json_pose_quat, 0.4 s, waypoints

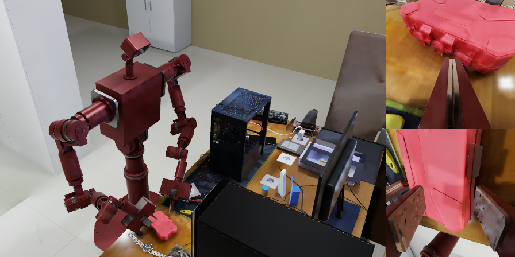R 374 -309 53, 15 52 -84, -25 -80 -54, 42. L 395 -195 34, 23 -78 -58, -96 -28 0, 0. Base. Camera 1117 -1092 1292, -45 69 -56, 83 55 0
{"right": {"position": [0.374, -0.309, 0.053], "rotation": [0.281, -0.948, 0.145, -0.037], "gripper": 0.042}, "left": {"position": [0.395, -0.195, 0.034], "rotation": [0.276, 0.711, -0.533, 0.366], "gripper": 0.000}, "base": [0.000, 0.000, 0.000]}

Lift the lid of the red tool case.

{"right": {"position": [0.377, -0.302, 0.046], "rotation": [0.276, -0.950, 0.142, -0.039]}, "left": {"position": [0.400, -0.217, 0.025], "rotation": [0.277, 0.710, -0.533, 0.368]}}
